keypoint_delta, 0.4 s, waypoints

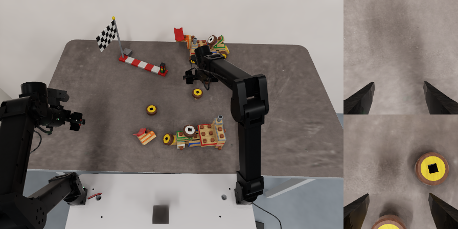R 139 771 660, -4 89 45, 99 0 10, 69. L -355 663 372, 9 91 41, 98 -1 -20, 56. Camera 836, 1 86 52, 100 -1 0

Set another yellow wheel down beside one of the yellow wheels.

R536503514501496514511495505 L500500500504500499496500501
